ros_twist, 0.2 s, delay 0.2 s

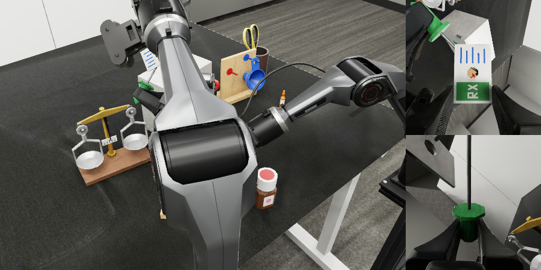R 419 155 271, 87 41 27, 45 -46 -76, 20. L 403 101 363, 57 -44 -69, 72 -14 68, 43. Camera -143 470 685, 59 -50 -64, -65 -76 -1

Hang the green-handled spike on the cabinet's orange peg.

right_twist: {linear: {x: 0.000, y: 0.000, z: 0.000}, angular: {x: 0.00, y: 0.00, z: 0.00}}
right_gripper: {position: 0.007}
left_twist: {linear: {x: -0.003, y: 0.003, z: -0.003}, angular: {x: 0.00, y: 0.00, z: 0.00}}
left_gripper: {position: 0.039}
